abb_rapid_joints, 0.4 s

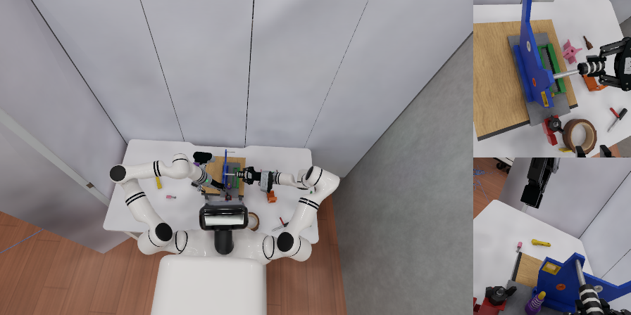R joints 85 63 -38 86 -106 -57 -12, 387 -46 264, 26 85 -45, 86 1 51, 20. L joints -73 -53 -54 -112 -106 67 119, 280 46 322, 10 -41 -91, -25 -89 37, 21. Camera -178 -48 1465, 48 2 -88, 6 -100 0
T_ROB_R: MoveAbsJ [84.9,62.9,-37.8,86.0,-105.8,-56.8,-11.6], vmax, fine, tool0;
T_ROB_R: g_MoveTo 19.9;
T_ROB_L: MoveAbsJ [-73.0,-53.0,-53.9,-112.2,-106.3,66.6,119.4], vmax, fine, tool0;
T_ROB_L: g_MoveTo 20.7;

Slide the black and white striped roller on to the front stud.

T_ROB_R: MoveAbsJ [84.7,63.7,-37.3,85.6,-105.8,-57.0,-11.6], vmax, fine, tool0;
T_ROB_R: g_MoveTo 0.0;
T_ROB_L: g_MoveTo 21.4;
